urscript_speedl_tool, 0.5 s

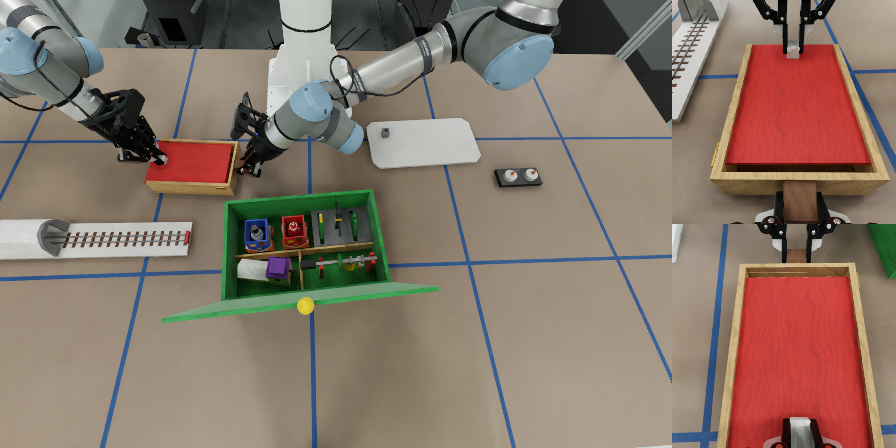R -427 645 474, 34 94 0, -1 0 -100, 19. L -219 670 471, -64 77 1, 2 0 100, 27. Camera 707, 4 91 42, 100 -5 0

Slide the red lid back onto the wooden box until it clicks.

speedl(in_tool([0.007, 0.001, 0.002, 0.00, 0.00, 0.00]), a=5) # right
rq_move(254) # right
speedl(in_tool([0.000, 0.000, 0.000, 0.00, 0.00, 0.00]), a=5) # left
rq_move(255) # left
